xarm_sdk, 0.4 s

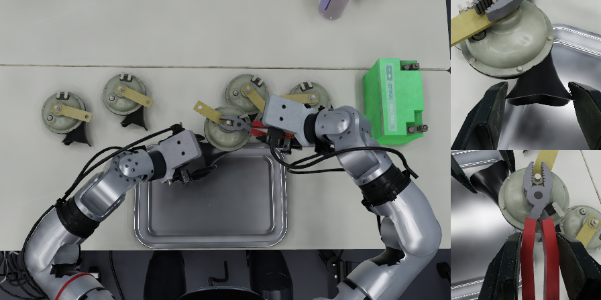R 324 -77 151, 17 70 -70, 97 -24 -1, 29. L 291 27 104, 27 -75 -60, -94 -35 2, 54. Camera 150 0 915, 18 -1 -98, -2 -100 1
right.set_servo_cartesian([323.7, -76.7, 150.6, -179.0, -45.7, 75.1])
right.set_gripper_position(297)
left.set_servo_cartesian([291.0, 26.7, 104.3, 178.3, -53.1, -68.1])
left.set_gripper_position(559)

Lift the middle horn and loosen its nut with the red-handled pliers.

right.set_servo_cartesian([332.3, -77.8, 153.2, -180.3, -45.6, 83.6])
right.set_gripper_position(0)
left.set_servo_cartesian([298.7, 32.2, 104.4, 179.1, -53.6, -76.7])
left.set_gripper_position(134)
